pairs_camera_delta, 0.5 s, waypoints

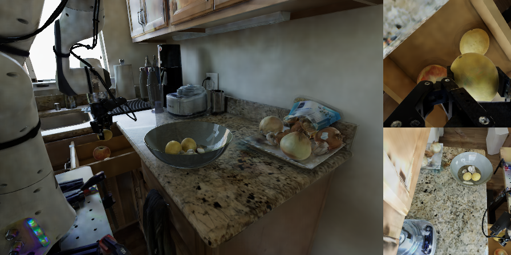R -414 40 893, 3 93 36, -13 36 -93, 53. Camera 348, -3 -93 -36

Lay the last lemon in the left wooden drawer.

position x=-64 y=+130 z=+11 rotation rx=+1.5 ry=+1.9 rz=+1.4 grip=-41
